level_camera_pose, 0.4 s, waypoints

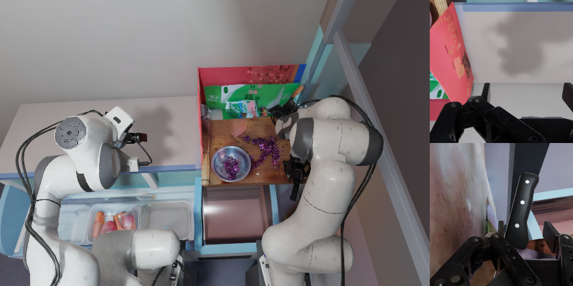R 358 1114 441, -7 71 -70, -99 3 13, 52. L -313 731 448, 0 88 48, -100 2 -3, 87. Camera 1136, -2 86 51, 100 2 0
R590778360493571430401503513052 L422683362500588548400502497087

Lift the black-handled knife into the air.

R591780361493571430401503513052
